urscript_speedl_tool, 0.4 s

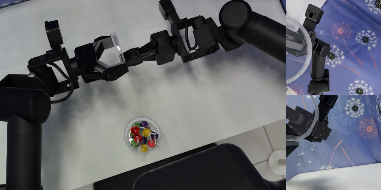R -44 915 244, -95 0 -31, 5 99 -16, 4. L -36 867 253, 95 1 30, 24 -62 -75, 107. Camera 1106, 0 99 17, 100 0 0

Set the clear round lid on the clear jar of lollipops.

speedl(in_tool([0.000, 0.000, 0.000, 0.00, 0.00, 0.00]), a=5) # right
rq_move(255) # right
speedl(in_tool([0.001, -0.001, -0.001, 0.00, 0.00, 0.00]), a=5) # left
rq_move(45) # left
